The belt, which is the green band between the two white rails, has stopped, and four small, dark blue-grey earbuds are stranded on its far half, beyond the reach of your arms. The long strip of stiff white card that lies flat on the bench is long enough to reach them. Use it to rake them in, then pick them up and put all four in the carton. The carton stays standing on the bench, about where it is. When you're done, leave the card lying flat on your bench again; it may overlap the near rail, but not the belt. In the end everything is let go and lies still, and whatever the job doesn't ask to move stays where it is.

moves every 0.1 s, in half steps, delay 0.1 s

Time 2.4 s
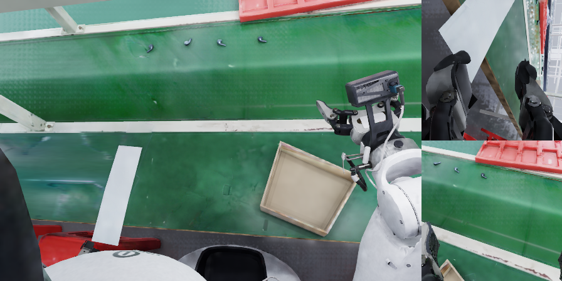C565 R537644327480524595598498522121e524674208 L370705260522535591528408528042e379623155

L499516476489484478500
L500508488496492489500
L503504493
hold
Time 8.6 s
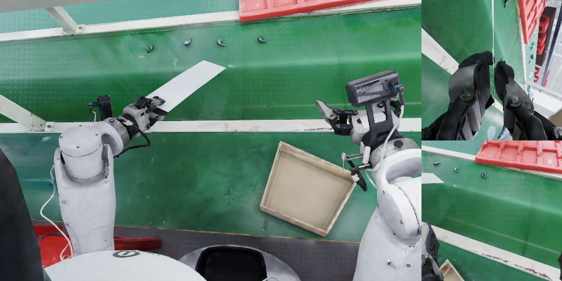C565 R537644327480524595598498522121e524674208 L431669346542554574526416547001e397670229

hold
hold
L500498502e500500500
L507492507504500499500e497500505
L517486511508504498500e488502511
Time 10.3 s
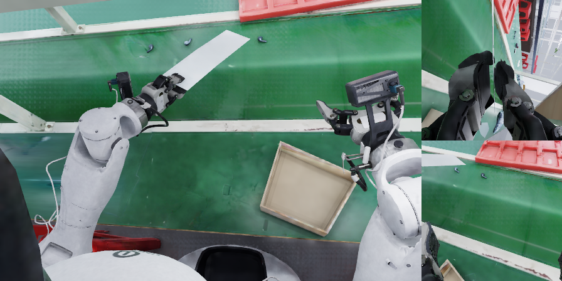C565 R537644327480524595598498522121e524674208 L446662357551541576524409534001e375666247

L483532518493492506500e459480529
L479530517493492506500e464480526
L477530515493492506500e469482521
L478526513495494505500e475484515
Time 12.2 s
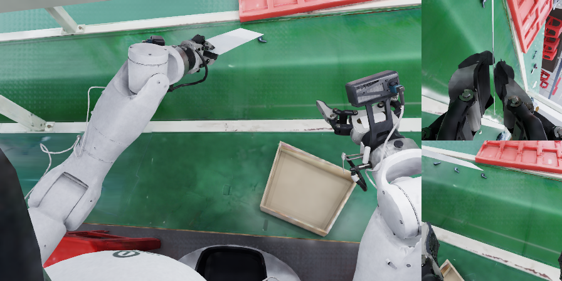C565 R537644327480524595598498522121e524674208 L468665381538564567531423556001e392642280

L547542541491498508500
L514556518
L485554487
L478534464
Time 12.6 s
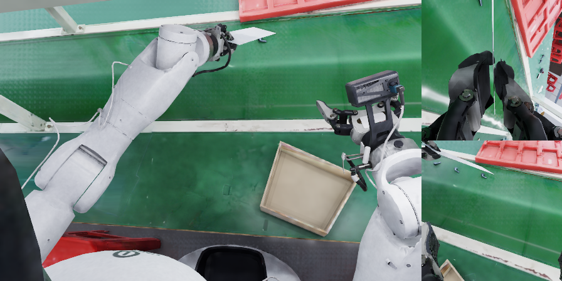C565 R537644327480524595598498522121e524674208 L476672388535568564533427560001e404629285

L475514446498502500500e436558485
L469508437e433554483
L462502426496502503500
L461504418
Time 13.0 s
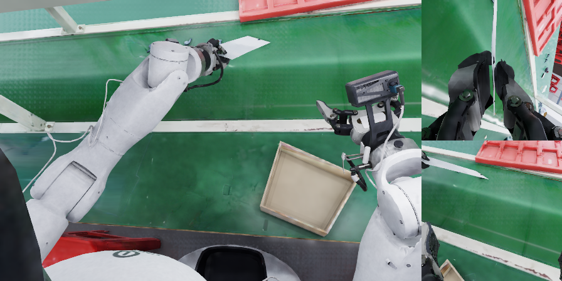C565 R537644327480524595598498522121e524674208 L470674378534569563534428560001e393639282

L458500415
L453500412496500501499e412526477
L453500410e414518477
L453498412
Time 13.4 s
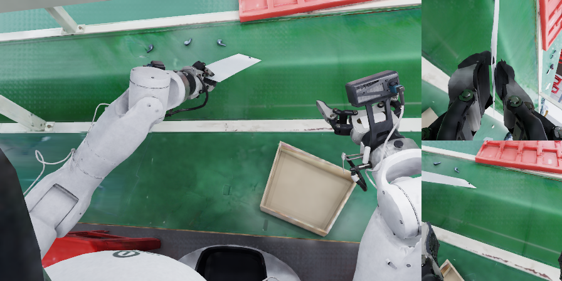C565 R537644327480524595598498522121e524674208 L461673362534571562533430563001e380648275

L455502409498502502499
L455500409e433516463
L453498412496502501499e430506467
L451500412
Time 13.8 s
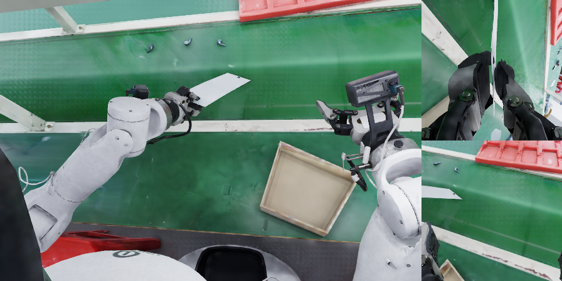C565 R537644327480524595598498522121e524674208 L452672344533572561534431563001e366652268

L458500417
L462502422498502500499e436488474
L472502444e443472493
L481502465
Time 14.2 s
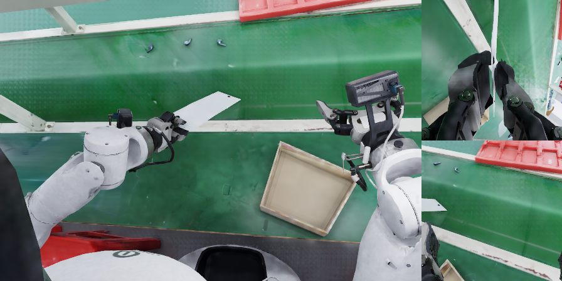C565 R537644327480524595598498522121e524674208 L444672329533573560535431564001e354652262

L492502481
L498504490e493492504
L499504496e495492507
L501502496
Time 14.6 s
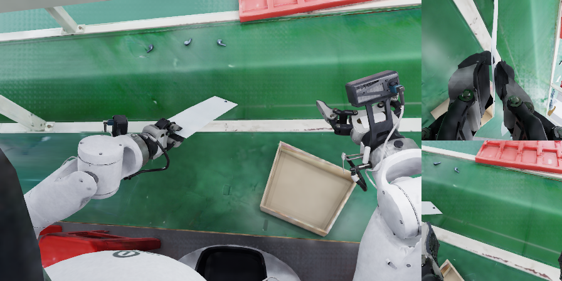C565 R537644327480524595598498522121e524674208 L442672326533573560535431564001e350649262

L501502496
L501504496
L502502498
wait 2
L506490507
L509476516
L520450547e520460559
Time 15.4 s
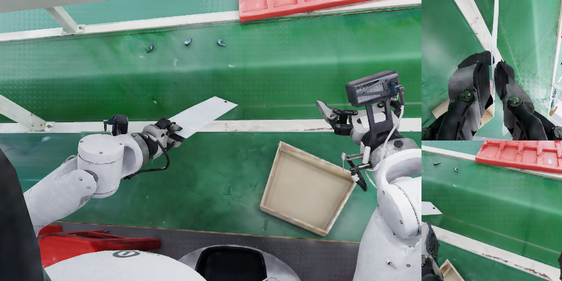C565 R537644327480524595598498522121e524674208 L442671326533574559536432564001e351648264

L523430575504496499499e528440578
L512442620508490500500
L506470642508488498500
L496490652506486499500
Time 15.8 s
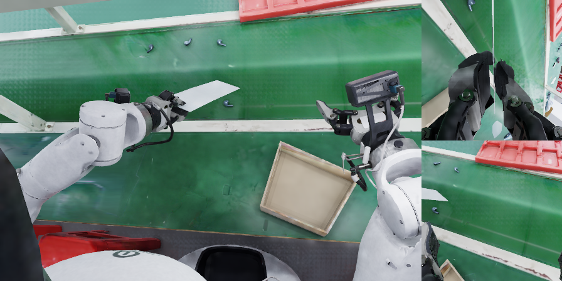C565 R537644327480524595598498522121e524674208 L446663342532573561534431564001e356640275

L496490652507486496500e536440554
L498492651507486496500e540430555
L493490655508486500500
L497510627506490501500
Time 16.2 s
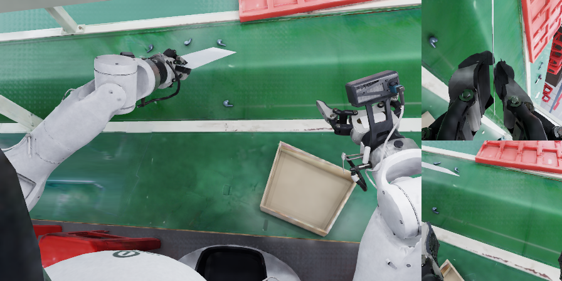C565 R537644327480524595598498522121e524674208 L447663372529570566527428564001e365631284

L497532603504490499500
L497552556502494500500
L497558523
L491544486
